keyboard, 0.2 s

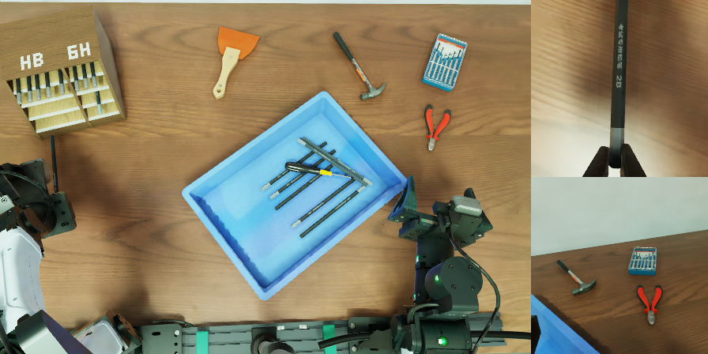R 317 708 216, 17 13 98, 98 10 -18, 99. L -358 810 201, -11 91 40, 96 -1 29, 7. Camera 885, 3 95 32, 100 -3 0

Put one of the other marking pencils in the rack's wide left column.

L> f1 x7
